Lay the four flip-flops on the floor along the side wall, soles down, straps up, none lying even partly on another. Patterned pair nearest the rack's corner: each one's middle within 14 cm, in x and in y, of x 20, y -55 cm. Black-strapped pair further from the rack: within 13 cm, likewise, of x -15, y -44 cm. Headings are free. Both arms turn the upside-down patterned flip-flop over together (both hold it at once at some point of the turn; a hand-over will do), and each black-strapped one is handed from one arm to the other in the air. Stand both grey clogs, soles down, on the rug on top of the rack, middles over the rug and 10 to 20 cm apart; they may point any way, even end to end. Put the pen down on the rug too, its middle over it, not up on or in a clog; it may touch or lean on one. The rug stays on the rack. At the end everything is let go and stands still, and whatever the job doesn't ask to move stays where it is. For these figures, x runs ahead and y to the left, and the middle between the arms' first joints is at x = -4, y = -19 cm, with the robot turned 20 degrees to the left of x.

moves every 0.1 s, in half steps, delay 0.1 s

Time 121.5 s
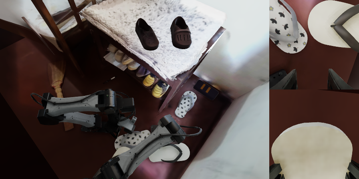C562 R470674217479591464419504558073 L481670276509587451474454415039

R539526507511534487490 L484542588524486495500
R541526505511534487490 L486542588525486493500
R543526507513536486490 L487542592525484491500
R541524507511534487490 L484540584524486495500
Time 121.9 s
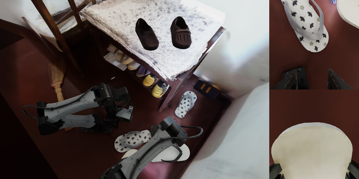C562 R476680217484595472429508570073 L480675290522589461484464408039

R541528505511536487490 L480540583522488495500
R543532507513536486490 L478542585522486495500
R541530505513532486490 L477538577520486498500
R543536505514534486490 L475536575520486498500
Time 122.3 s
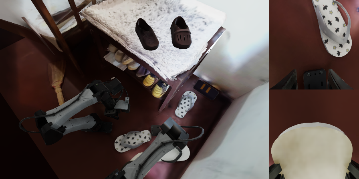C562 R483684217489597479442510581073 L479679303534590473494473404039

R543542505514536484490 L471538580518484496500
R541544507514534484490 L472536570516486498500
R545546507516534484490 L470538568514486496500
R547546507516536484490 L470538570513484494500
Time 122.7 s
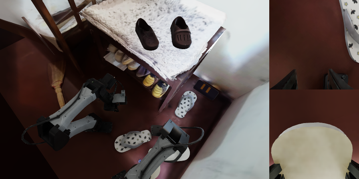C562 R490690216494599486457510590073 L477683316542590487505484402039

R543542507514532486490 L473536560509486495500
R545548509514534484490 L472536556507488495500
R549552506516536484490 L469536562507484491500
R547548505514532484490 L470534554505486493500
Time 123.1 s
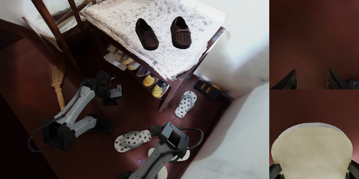C562 R496696216501600492473508596073 L474686328549587501516492402039

R543560503513528486490 L470534552505486491500
R539570504511526487490 L470536556507484489500
R534568502509522489490 L470534550505484489500
R527564503507514491490 L467536546503484490500
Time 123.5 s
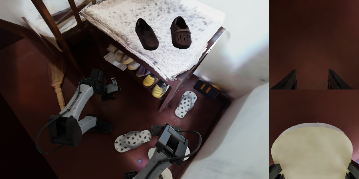C562 R502706217507600498487503599073 L469689340554583514527499404039

R516556502504508496490 L464536555505482487500
R510546501 L467534544503486490500
R513538505 L465536542503484488500
R510534503 L461534549506482485500
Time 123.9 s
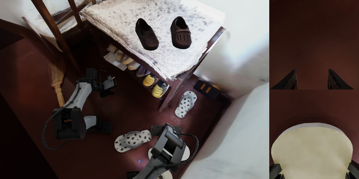C562 R503715217509600499492502600073 L464692351557578526537504407039

R510526503 L466534538502484486500
R510518503 L466534536500484486500
R513512505 L461534545504482483500
R513512505 L464534534500484486500
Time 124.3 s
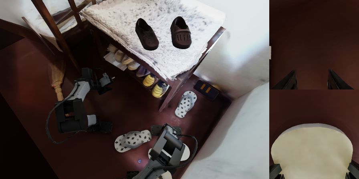C562 R503717216508600499493502600073 L459694359559572537545508411039

R511512505 L461536531498482482500
R511512505 L456534539500480480500
R511512505 L463532530496482482500
R511510505504498498523 L467534524494482483500
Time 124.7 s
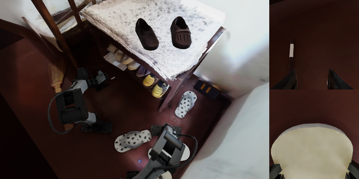C562 R503717216508600499493502600073 L452697370561563549554512417039

R511510505504498496523 L467528528498482484500
R511510505504498496519 L463532525496482482500
R500500500500500500500 L500500500500500500500
L500500500500500500500
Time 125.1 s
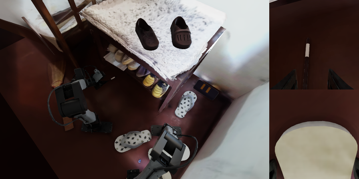C562 R504717215508600498492502600094 L447698376561556556560514421039

L496496502
L491506505
L492508501
L494508501
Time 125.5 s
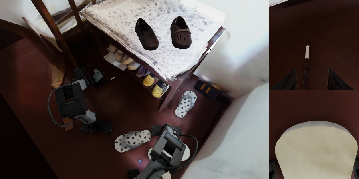C562 R504717215508600498492502600094 L448697376561555556560514421039

L492510501
L492510501
L494510501
L496510500
R498474502492500499500 L489514505498496498500
R498446504485502496500 L481518510498492496500
R500420514479500496500 L477520511497490492500
R490396519474498501500 L479520509495490491500
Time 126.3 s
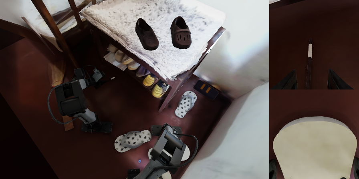C562 R505717216510599497492503600094 L446698377561555557561515422039

R484396518474494505500 L484518504495490489500
R488418538483488508500 L488514501495492489500
R493438559493482509500 L488514499493492489500
R494446573499480510500 L488518497493492489500
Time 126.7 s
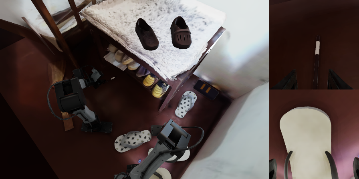C562 R504705220512599488494513599094 L443700380559553560564514425039

R491452580502478514460 L486518502495492491500
R489460582504476518460 L486516502495492489500
R490466588508476519473 L488518499495492489500
R488476590510474519491 L494514497495494491500
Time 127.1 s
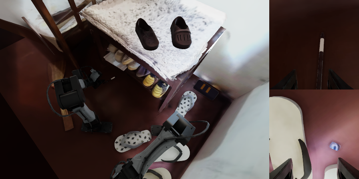C562 R505700234511599491487511599053 L440702382559552562568511427039

R488484590510474519500 L497510494493496493500
R490490586510474517500 L501508490493496493500
R489488564508478515500 L501508492495498495500
R488490552508480515500 L501508492495498495500
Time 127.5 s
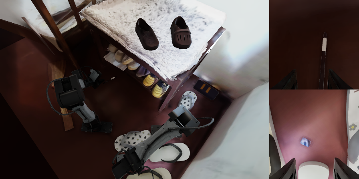C562 R506700247508600496479505598047 L440703382559551563569509428039

R489492546508482513500 L501508490496498496500
R487494544506486513500 L501508492
R484492538504486514500 L499504494
R486490532504488514500
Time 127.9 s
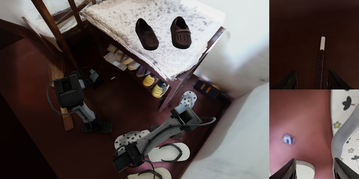C562 R506701253508600500473502596047 L440704381559551562569507428039

R487488526504488514500
R487488524504490514500
R485488524503492512500
R485488526503492512500
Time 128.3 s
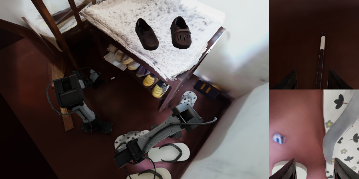C562 R507703257506600501470501595047 L440704381559551563570507429039

R484488520503492512500
R486486514501492512500
R485484510501494512500
R487482510501496512500
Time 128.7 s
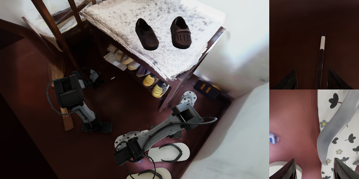C562 R506703259506600503468499595047 L440704381559551563570507429039

R485482508501496512500
R487482508501496510500
R489486505501498508500
R490490503
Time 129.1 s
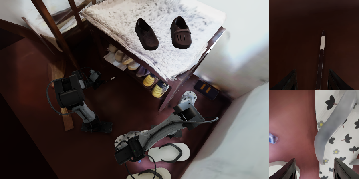C562 R506702260503600503467498594047 L440704381559551562570507429039

R494494501
R494494499
R496496498
R496496496
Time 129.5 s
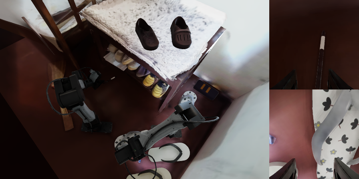C562 R505702261501600504467497594047 L440704381559551562570507429039

R496496496
R496496496
R496496496
R496496496
R498498498
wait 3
R500516500500504500500 L517512510498504498500
R500534502502508502500 L532526518496508496500
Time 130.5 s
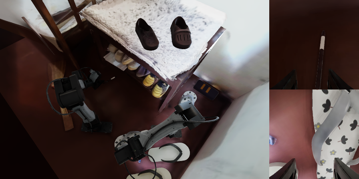C562 R504701260500600503467497594047 L440704381559551562570507429039

R505550505504506500500 L546542529493512495500
R520566516511506493500 L554548532491514493500
R524558517511504491500 L538528532495510495500
R524552519513504490500 L527518537498508498500
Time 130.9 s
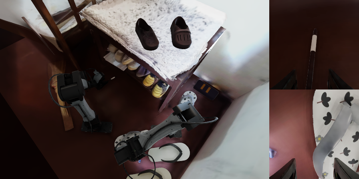C562 R502706259496600502468497595047 L446712382564552556566500425039

R522546518511504493500 L523514540502508498500
R522548518511502491500 L525518539502510498500
R524542515511502491500 L522514530502508498500
R524538515509502491500 L520510530504508500500
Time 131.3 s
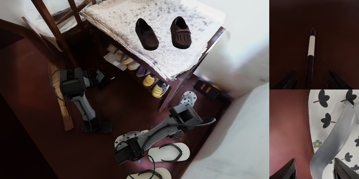C562 R501710260495600504469495595047 L449716385567553553563497423039

R524536513509502491500 L518508530504508500500
R526538513509502491500 L519512528502508500500
R526536513509502491500 L517516524500506500500
R526532513509502491500 L518520520
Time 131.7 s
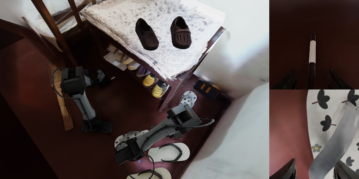C562 R501712261495600505470493595047 L451716387569551551561497421039

R525528511507502491500 L518524518496504502500
R525526511507500491500 L516526516494504503500
R527524511507500491460 L510526513494502503500
R527524511507500491460 L507526509495500505500
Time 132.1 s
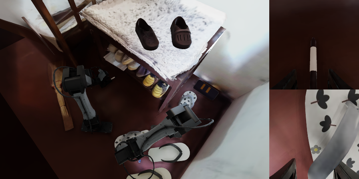C562 R501713261495600506470492595036 L453716389572549550558498419039

R521520508505500491477 L507526507493500505500
R523516503503498492482 L507526505493500505500
R521514504501498492482 L505526507493500505500
R519512504501498492483 L505526505493498505500
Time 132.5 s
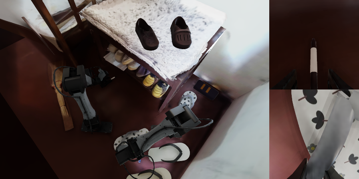C562 R501714262495599509472490596018 L453716390572548550558498419039

R519512504501496492490 L502524504493498507500
R519512504501496492490 L502524498493496507500
R516512502501496492490 L500524498493496507500
R516512502501496492490 L498524496493496505500
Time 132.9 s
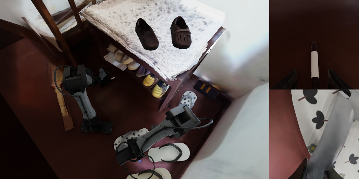C562 R501714262494599509472490596018 L454716391573548549557498418039

R516512502501496492490 L495522495493496505500
R516512502501496492490 L495522495493496505500
R516512502501496492490 L495522495493496505500
R516512502501498492490 L496522496493496505500
R516512502501498492490 L496522496493496505500
R516512502501498492490 L496522496493496505500
R516512502499496492490 L495522495493496505500
R516512502499496492490 L495522495493496505500
R517512504501496492490 L495522495493496505500
R519512504501496492490 L495522495493496505500
R516512502499496492490 L495522495493496505500
R516512502499496492490 L495522495493496505500
R519512504501496492490 L495522495493496505500
R519512504501496490490 L495522495493496505500
R519488504501496492490 L495522495493496505467
R516466502499496492490 L495522495493496505467
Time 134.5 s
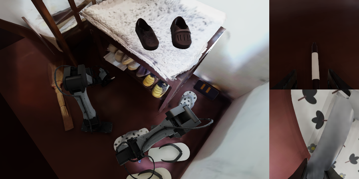C562 R502714262494599509472490595017 L454716391573548549557499418029

R511438507502500496490 L497522490492496503487
R492414503501502506490 L499522488492496503500
R468394500498504518490 L499520488492496503500
R466412498496506521490 L498522486492496503500
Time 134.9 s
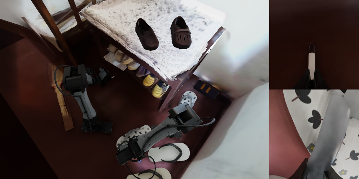C562 R506709264502599513470488595017 L454716392572548550557500418007

R450412500500508532490 L499520488492498503500
R445402510504512536490 L498522486492498503500
R442386519507516541490 L499520488492498503500
R441398515505514540490 L499520488492498503500
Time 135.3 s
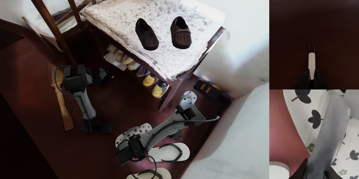C562 R506700265500599515472486595017 L454716392572548550557499418007

R444398521507516539490 L499520488492498503500
R447394526509516539490 L499520488492498503500
R443382529509518545490 L499520488492498503500
R446394524507516543490 L499520488492498503500
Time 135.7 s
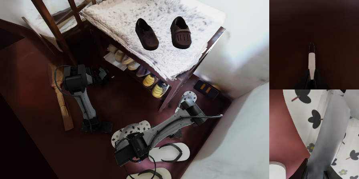C562 R501689267490598520478479595017 L454716392572548550557499418007

R449392528509516541490 L499520488492498503500
R452388534511516541490 L499520488492498503500
R448378536511518545490 L499520488492498503500
R454394534509516541490 L499520488492498503500
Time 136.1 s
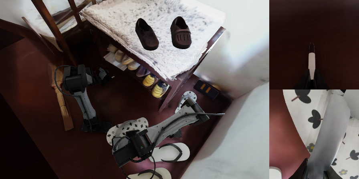C562 R496676270478594526485471594017 L454716392572548550557499418007

R456392535511518541490 L499520488492498503500
R458384539513518541490 L499520488492498503500
R454374540513518545490 L499520488492498503500
R458394535511516541490 L499520488492498503500
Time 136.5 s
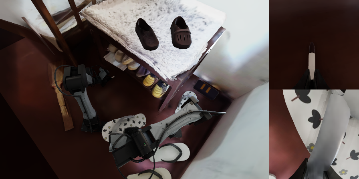C562 R492664273468589532493464593016 L454716392572548550557499418007

R460396539515518539490 L499520488492498503500
R462390541516518536490 L499520488492498503500
R459378541517518540490 L499520488492498503500
R466392538513516539490 L499520488492498503500
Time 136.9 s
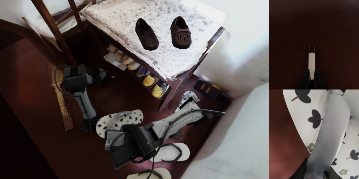C562 R487653276460583539501458591016 L454716392572548550557499418007

R468390540515516539490 L499520488492498503500
R471386542517518538490 L499520488492498503500
R467374544517518542490 L499520488492498503500
R473390541515516539490 L499520488492498503500
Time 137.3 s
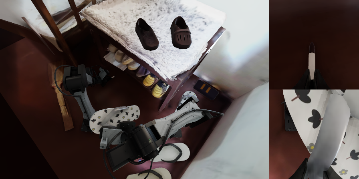C562 R483643277454577545508454588016 L454716392572548550557499418007

R477388543517516538490 L499520488492498503500
R479384545518516536490 L499520488492498503500
R477372545521516540490 L499520488492498503500
R485388544518514536490 L499520488492498503500
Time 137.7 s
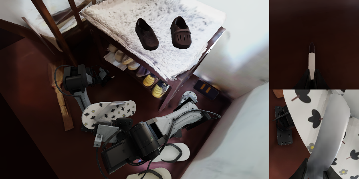C562 R478630280446566552519450584016 L454716392572548550557499418007

R489388546520512536490 L499520488492498503500
R491382547522512536490 L499520488492498503500
R490370550525512537490 L499520488492498503500
R495388545522512532490 L499520488492498503500
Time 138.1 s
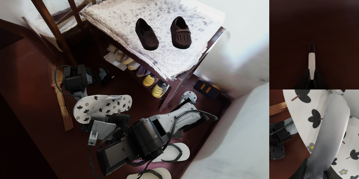C562 R474620282440557556526447581016 L454716392572548550557499418007

R502386548524512531490 L499520488492498503500
R504380548524512533490 L499520488492498503500
R506370552524514535490 L499520488492498503500
R514388551522514530490 L499520488492498503500
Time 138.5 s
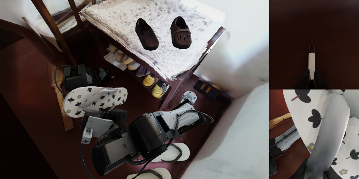C562 R470606284434543561534445576016 L454716392572548550557499418007

R524390552523514527490 L499520488492498503500
R532386551523514527490 L499520488492498503500
R541374556524516529490 L499520488492498503500
R547390555521516524490 L499520488492498503500
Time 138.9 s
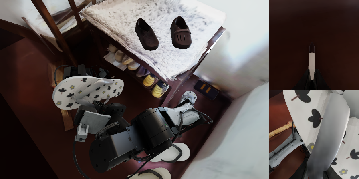C562 R468594287430529565542443571016 L454716392572548550557499418007

R560396563518518520490 L499520488492498503500
R569394570517516522490 L499520488492498503500
R580380577513518529490 L499520488492498503500
R583402571512516519490 L499522488492498503500
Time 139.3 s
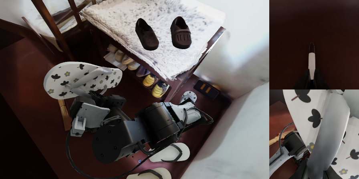C562 R469582291429516569550444565016 L454716392572548550557499418007

R589420572512518513490 L499520488492498503500
R589422570508516515490 L499520488492498503500
R599418575506516519490 L499520488492498503500
R594428567504514518490 L499520488492498503500
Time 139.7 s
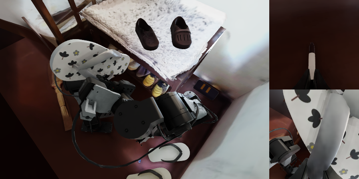C562 R474574297431510572555442560016 L454716392572548550557499418007

R602438565502516516490 L499520488492498503500
R602448563500516516490 L499520488492498503500
R608446566498516518490 L499520488492498503500
R603450558498514518490 L499520488492498503500
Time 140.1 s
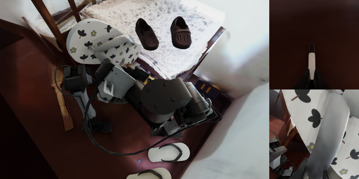C562 R483567304435505576561444556016 L454716392572548550557499418007

R612454561496516521490 L499520488492498503500
R614460565496518521490 L499522488492498503500
R619466569494520519490 L499520488492498503500
R599474553496516517490 L499522488492498503500
